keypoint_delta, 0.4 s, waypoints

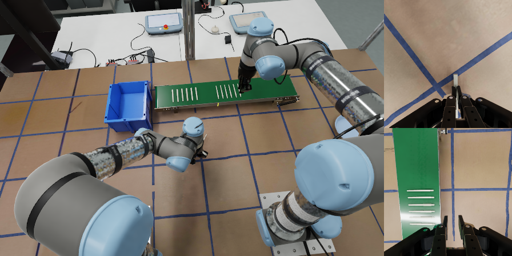R 216 718 577, 0 100 0, 10 0 -99, 22. L -4 916 326, -1 100 -1, -88 0 47, 6. Camera 946, -2 89 46, 100 2 0

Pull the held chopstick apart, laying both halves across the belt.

R500500500500500495500500504 L538436576509499504491500500
